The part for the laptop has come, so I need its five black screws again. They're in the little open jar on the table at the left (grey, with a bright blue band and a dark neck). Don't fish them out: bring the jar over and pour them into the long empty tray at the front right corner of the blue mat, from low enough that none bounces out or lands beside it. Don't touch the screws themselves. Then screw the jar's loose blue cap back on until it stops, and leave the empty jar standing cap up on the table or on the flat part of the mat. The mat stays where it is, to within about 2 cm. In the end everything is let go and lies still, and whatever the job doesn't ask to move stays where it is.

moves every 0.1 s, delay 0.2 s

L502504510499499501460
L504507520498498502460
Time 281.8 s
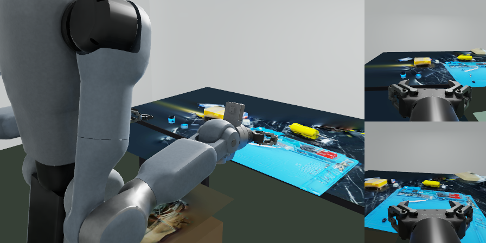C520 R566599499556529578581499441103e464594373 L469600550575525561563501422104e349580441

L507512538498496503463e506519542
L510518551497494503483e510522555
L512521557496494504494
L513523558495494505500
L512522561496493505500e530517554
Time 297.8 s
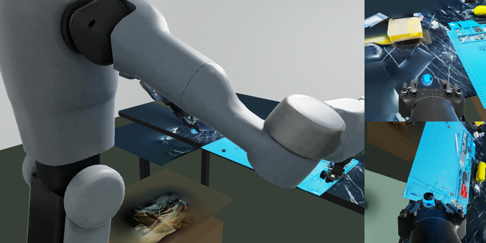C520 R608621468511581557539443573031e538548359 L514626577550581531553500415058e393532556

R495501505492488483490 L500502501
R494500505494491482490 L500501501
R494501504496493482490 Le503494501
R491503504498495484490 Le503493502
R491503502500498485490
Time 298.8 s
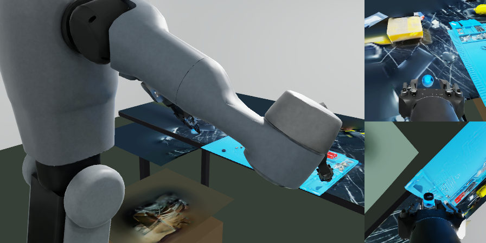C520 R608622470551571548487451586031e536545353 L515628578550581532553501415058e395531556

R491499502501499485490
R490500502500499485490
R489500502500499484490 Le503494501
R490499502501500486490 Le503493501
R491501501501500489490
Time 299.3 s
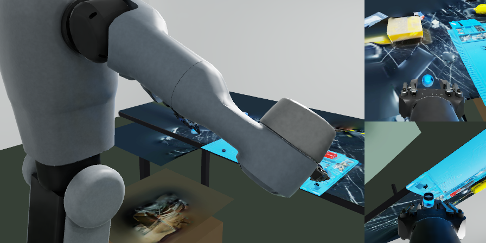C520 R607620469570552549472457586031e533547351 L515628578550581532553501415058e395530556

R494501502500499495490
R495504501
R498501501
hold
hold
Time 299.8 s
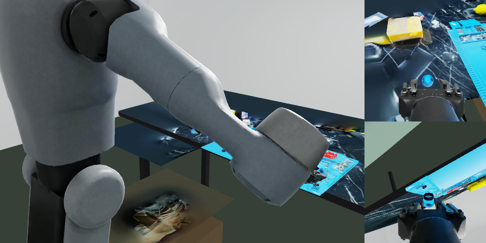C520 R605619470576543549466461586031e532550351 L515628578550581532553501415058e396529557

hold
hold
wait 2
R500499500500500505490 L500500500500499500460
R501496500500500510490 L500500500500499500460
R505486503501501517490 L500500500500500500472
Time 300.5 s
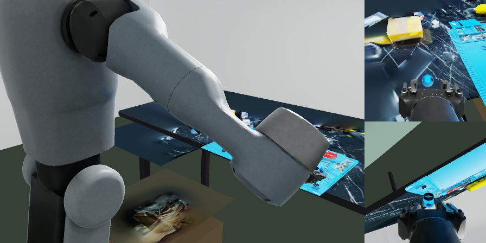C520 R604620470575545549467460586031e532549351 L515628578550581532553501415053e396529557

R504483505501501524490 L499500500500500500488
R488484522506503524490 L499494499500500500488
R473491537510507524490 L499489499500500500488
R456501549512507526490 L499485499
R457498551514508525490 L499485499
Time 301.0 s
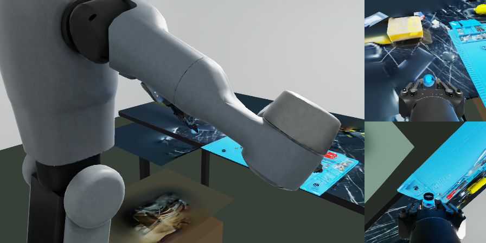C520 R600617475555568549490447584031e535546353 L515627578550581532553501415031e395528557

R458499549514510527490 L499486498
R459501547514510528490 L499486498
R461500547514510527490 L499485497
R462503544513510528490 L499485497
R461503544513510528490 L500485495
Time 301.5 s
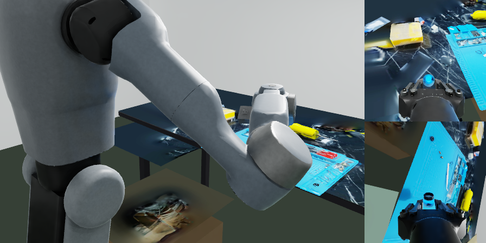C520 R575617501526575561534434567031e532564367 L514620577550581532553501415031e393525557

R463503543513511528490 L500486495500501500490e499487502
R461504544514511528490 L501487493500502500490e499487502
R461505543514510529490e464534530 L501488492500503500490
R459506544513510529490 L501491489
R459506545513511529490 L501492488500503500490
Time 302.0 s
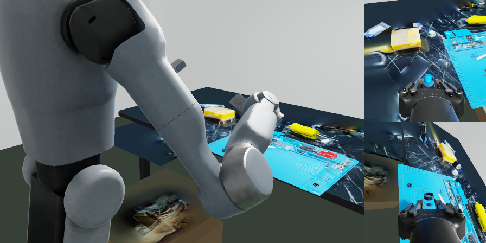C520 R553617525501564577576449541031e520580383 L515613575550581531552501414031e392521558

R457506545512510528490 L502493486500504500490
R458508544511509527490 L502493487500503500490
R461507542510508523490 L503494487500503500490e503489501
R464508540508507520490 L504495487500504500490e504488501
R470507536505504512490e492501520 L505500491500503500490
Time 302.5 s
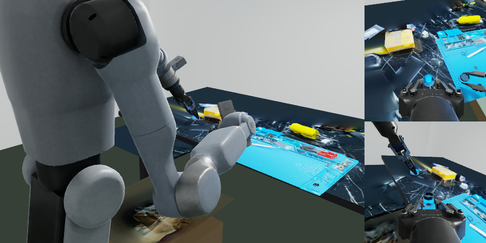C520 R531618550489540591597486518031e500593400 L515609569552581528547501412031e392519558

R476508533502502506490e507497516 L505506495
R485507523 L505508499
R489505516 L504509502
R495503508e508497503 L502506502
R499502502e509498498 L500503501e502496500
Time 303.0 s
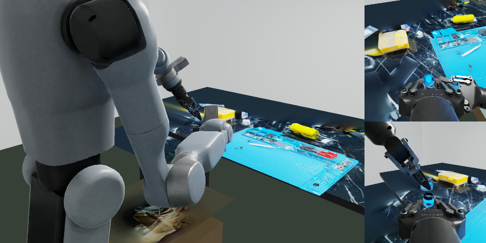C520 R518620566488532594599501512031e494594410 L518610566553581526544501410031e395517558

R502503499 Le501495500
R501502499
R501502500
R501502500
hold
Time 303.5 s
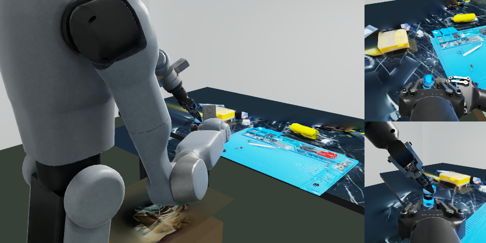C520 R517620567488532594599502512031e496594411 L518611566552581527544501410031e396517558

hold
hold
L499504501
L498508501
L498509501
L499508500
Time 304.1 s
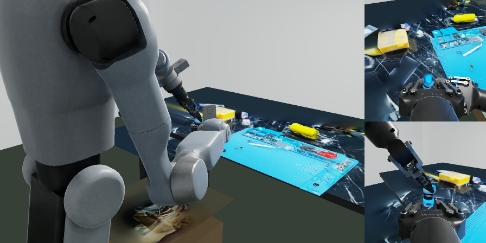C520 R517621567488532594599502512031e496594411 L518612566553581526544500410031e396517558

L500506500
L500506500
L499504500
L500502499
hold
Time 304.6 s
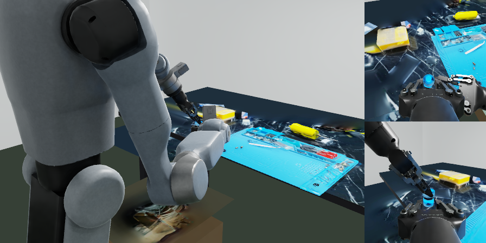C520 R517621567488532594599501512031e496594411 L518615567553581527545501411031e396518558

hold
L500501499500501500515
L500501499500501500515
L499501500500500500512
hold
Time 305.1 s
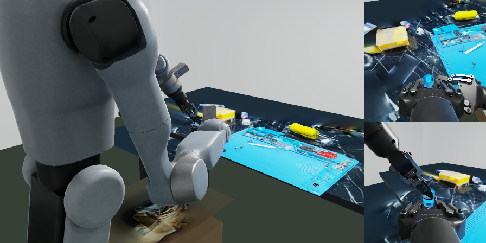C520 R517621567488532594599501512031e496594411 L518616567553581526544500410038e396518558

hold
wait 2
R501500500502500497490 L499500500498499502500
R501500500504500493490 L499500500496497504500
R502502499506500488490 L502498501494494506500
R503504499508500484490e517496488 L503497501492492508500
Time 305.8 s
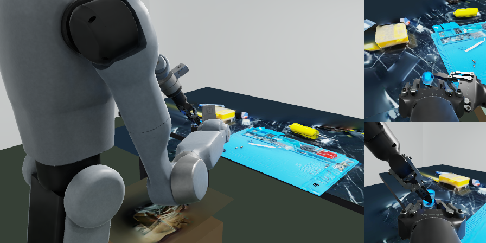C520 R517619568489530595599497512031e497594411 L517617566550583525545500411045e397518558

R503505499507501484490e521494489 L503497502492493507500
R503505499506500485490 L502497504493493506500e519486499
R501502500504499490490 L501498504495495505500e517484499
R502503499502500494490 L501497504498497504500
R502502499501500497490 L500499503
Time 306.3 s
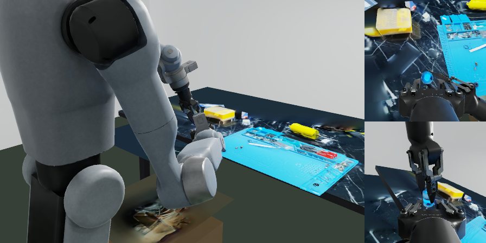C520 R518619568496519598595470510031e501592407 L517617565537591518556494417045e405515558

R500502499e507497499
R501502499e507497498
R502501500
hold
hold
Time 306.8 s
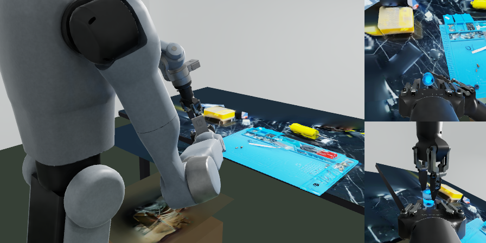C520 R519620568496518598594466510031e503592407 L517616566534592517558494419045e408513557

hold
hold
L501498500500500499483
L502496500500500499483
L502497500500500499488
L501498499e502494500
